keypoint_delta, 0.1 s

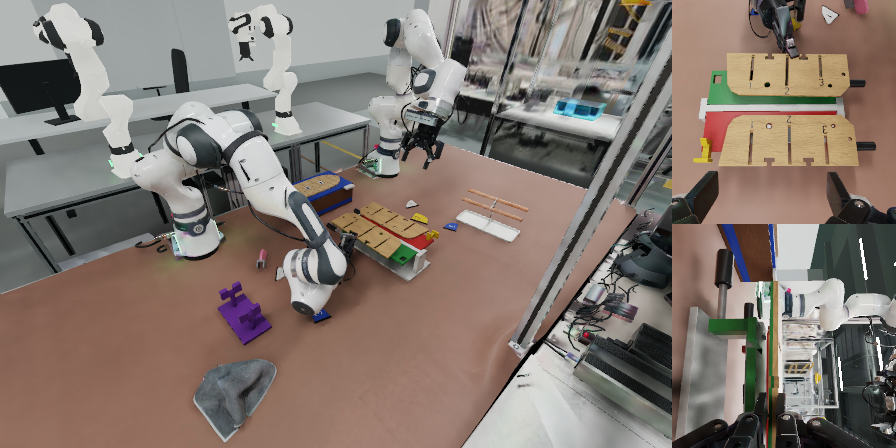R 64 664 864, 45 -1 89, -1 -100 0, 9. L 277 464 1025, -33 89 -31, -68 0 73, 85. Camera 775, 0 58 82, 100 0 0

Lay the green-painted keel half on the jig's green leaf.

R499503499494498503495516504 L500500500499500500499500500
